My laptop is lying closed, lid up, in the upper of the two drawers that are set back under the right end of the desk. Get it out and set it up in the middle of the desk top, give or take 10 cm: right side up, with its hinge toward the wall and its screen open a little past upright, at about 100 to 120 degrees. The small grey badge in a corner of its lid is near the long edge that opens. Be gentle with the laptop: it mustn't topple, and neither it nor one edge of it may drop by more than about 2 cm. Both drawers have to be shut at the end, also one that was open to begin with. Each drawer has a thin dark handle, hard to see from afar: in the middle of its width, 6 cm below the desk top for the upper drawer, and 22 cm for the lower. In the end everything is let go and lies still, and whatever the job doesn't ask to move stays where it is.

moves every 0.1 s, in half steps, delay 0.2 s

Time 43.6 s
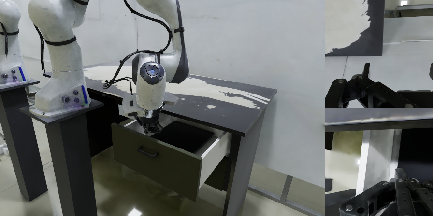C523 R488610444491582556583537459000e471447445 L348492607528587540418499557088e273448476

R479516490517484517500
R479516488517486517500
R480514486514488517500
R486510483512492514500
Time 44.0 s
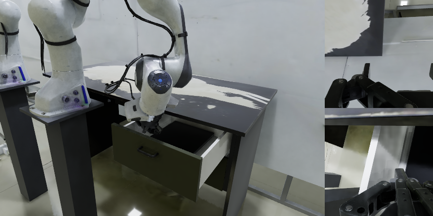C523 R485611446482577561585544470000e474450444 L348492607528587540418499557088e273448476

R490504482507496510500
R493500482504498510500
R493494482503498508500
R494492483503498508500
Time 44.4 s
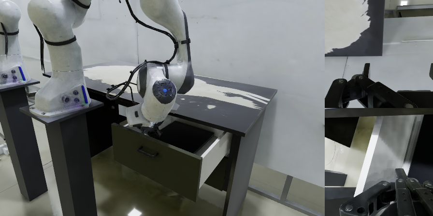C523 R484614446477574564584548475000e477454443 L348492607528587540418499557088e273448476

R494492483502498507500
R496494485
R494498489
R496500496
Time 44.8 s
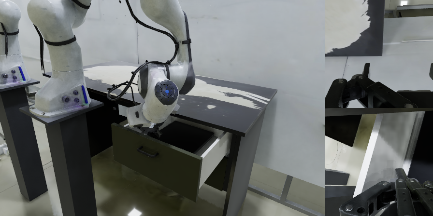C523 R484613445475573564583550475000e477455442 L348492607528587540418499557088e273448476

hold
hold
hold
hold
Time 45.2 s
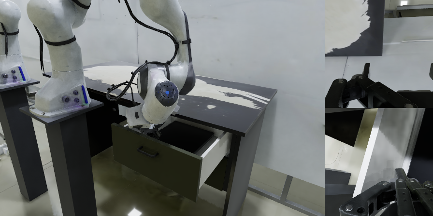C523 R483613443474572564583551476000e477455441 L348492607528587540418499557088e273448476

R500506506
R500510508
R499518513
R499524516
R502522513
R504524510
R506526506
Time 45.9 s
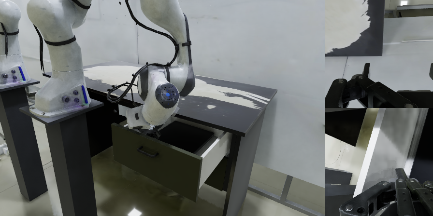C523 R482614445473571565582552477000e478456441 L348492607528587540418499557088e273448476

R507522504499504496500
R507524504497504494500
R507524504497504494500
R507526507497506494500
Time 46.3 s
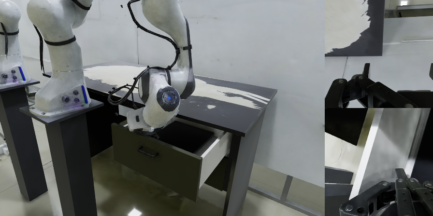C523 R481616445471571564582553478000e479458441 L348492607528587540418499557088e273448476

R507528507500506494500
R507524507500506494500
R506520506500504494500
R506520506500504494500
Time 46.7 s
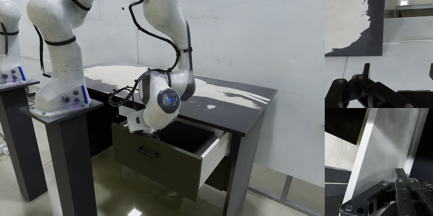C523 R482618446471571564582553478000e480460441 L348492607528587540418499557088e273448476

R506520506500504494500
R506520506500504494500
R506520506500504494500
R506520506500504494500
R506520506500504494500
R507514504497504494500
R506508503497504494500
R504498499493504499500
R503490491489504500500
R496492485482504504500
R490492479476504507500
R488490483479502505500
R483490486479500505500
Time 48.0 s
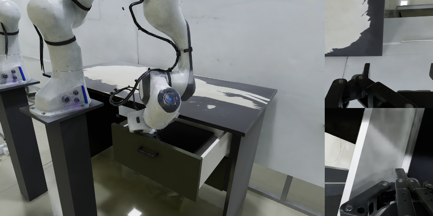C523 R482619444471573562580554474000e480459442 L348492607528587540418499557088e273448476

R479492488480500506500
R477492486482500504500
R479498488484498502500
R481502488487498499500
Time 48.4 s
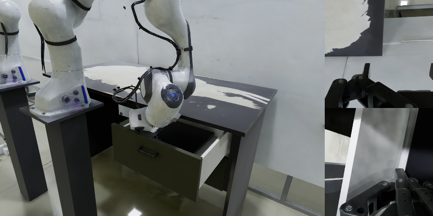C523 R481619443468576557577555470000e480459445 L348492607528587540418499557088e273448476

R483508489490498499500
R481512490490498499500
R481512490490498499500
R481512490490498499500
R483512489490498499500
R483512489490498499500
R483512489490498499500
R483512489490498499500
R483512489490498499500
R483512489490498499500
R483508489490498499500
R483504489490498499500
R481498490490498499500
R481492490490498499500
R481492490490498499500
R483492492490498499500
R486492492490498499500
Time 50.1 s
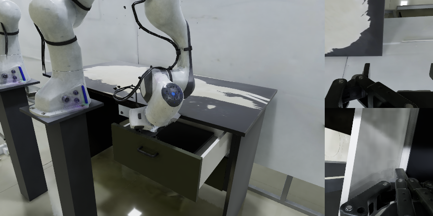C523 R481619442467576556577556469000e481459446 L348492607528587540418499557088e273448476

R486492492490498499500
R486492492491498497500
R486492492491498497500
R486492492491500497500
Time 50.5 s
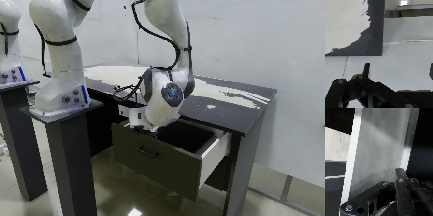C523 R480619442467576555577556468000e481459446 L348492607528587540418499557088e273448476

R487492493491500497500
R491490494494500497500
R493490496494500497500
R496490499
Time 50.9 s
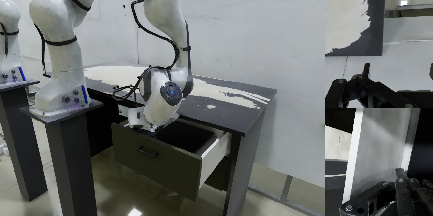C523 R479620442467578554577555468000e480459447 L348492607528587540418499557088e273448476

R500490503
R503490506
R504492507
R503494506
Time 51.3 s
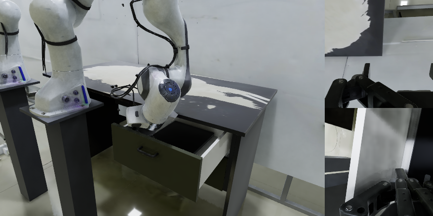C523 R478619440467579551577554467000e480457447 L348492607528587540418499557088e273448476

R503498506
R501500504
R501502504
R501502504
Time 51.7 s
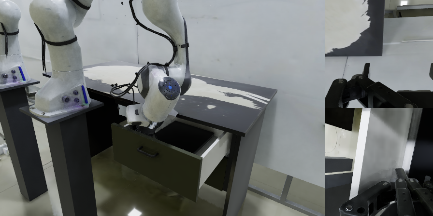C523 R478618441467579551578554467000e479456448 L348492607528587540418499557088e273448476

R501502504
R501502504
R501502504
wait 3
R501504501
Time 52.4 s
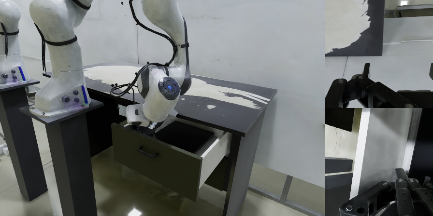C523 R479618441468579551577554466000e479456448 L348492607528587540418499557088e273448476

R500506500
R500510500
R500514500
R500518500
R500522500
R499522499
R499522499
R499522499
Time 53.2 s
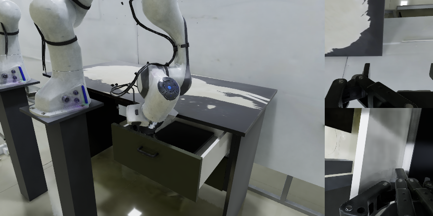C523 R479618441468579552577554465000e479457448 L348492607528587540418499557088e273448476

R499522499
R497520497
R496518496
R496514496
R496510496
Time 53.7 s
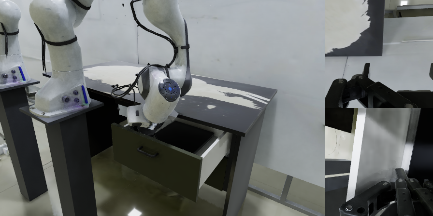C523 R479620442468579552577554466000e480457448 L348492607528587540418499557088e273448476

R496508496
R496508496
R501508493
R504508490
R511508486
R518506481
R525506477499500499500
R532506473497498497500
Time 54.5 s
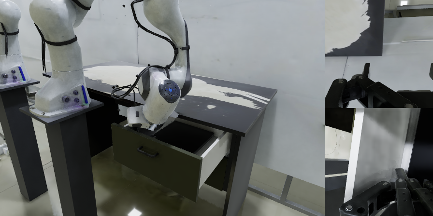C523 R479620442468579552577554466000e480458448 L348492607528587540418499557088e273448476

R538506467496500493500
R545508463491500489500
R549508455487502485500
R554508450484504479500
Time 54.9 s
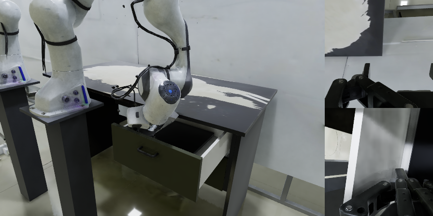C523 R479620442468578553577555466000e480458447 L348492607528587540418499557088e273448476

R560508444480506475500
R564510437476508471500
R500500500500500500500
R500500500
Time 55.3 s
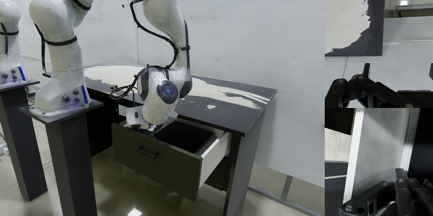C523 R479620442470579554577553466000e480458447 L348492607528587540418499557088e273448476

R493500507
R493498507
R496498504
R497498503
R503498500
R507498496
R513498493
R515498490
R520498486
R525498483
R524498481
R522498480
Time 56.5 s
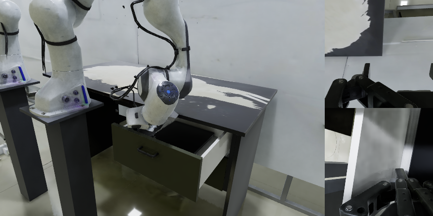C523 R480620443470578555577553466000e480458447 L348492607528587540418499557088e273448476

R521498478
R521498478
R519498477
R518498479
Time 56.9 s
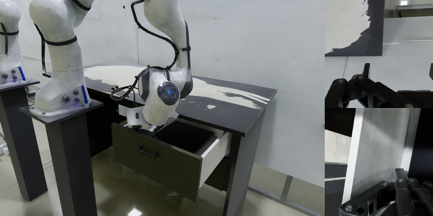C523 R480620443470578555577554467000e480459447 L348492607528587540418499557088e273448476

R517500480
R514500480
R511500483
R511502483
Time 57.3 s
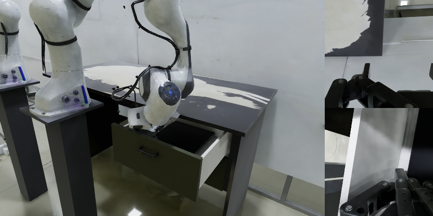C523 R481620442470578555578554467000e480459447 L348492607528587540418499557088e273448476

R510502484
R510502484
R511502480
R512502476494500503500
R515504467490498504500
R518504462489498506500
R516506457487496504500
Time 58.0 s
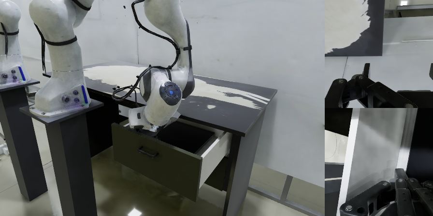C523 R482619442470578555578554467000e480459447 L348492607528587540418499557088e273448476

R518508456487496504500
R516508455487496504500
R509508459486498506500
R502508469489498506500
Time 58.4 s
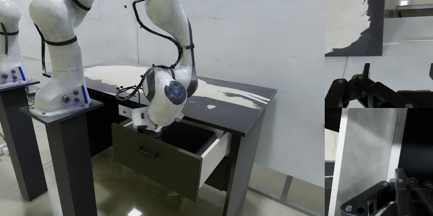C523 R485619438469579553577553466000e480459446 L348492607528587540418499557088e273448476

R500500500500500500500
hold
hold
hold
